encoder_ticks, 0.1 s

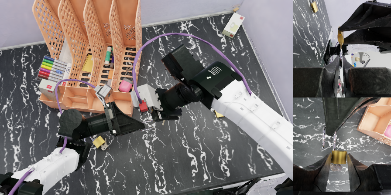R joints 27 100 89 -60 -42 -61, 296 -56 170, -7 70 -71, 100 8 -2, 31. L joints -24 107 42 63 60 -80, 281 -6 155, 10 -99 -4, -11 -5 99, 4. Camera 146 -3 753, 34 -6 -94, -20 -98 -1
2350,3187,3060,1370,1576,1358,31,1771,3269,2521,2761,2727,1134,4

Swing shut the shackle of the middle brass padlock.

2348,3188,3058,1369,1574,1358,0,1773,3195,2498,2710,2730,1520,0
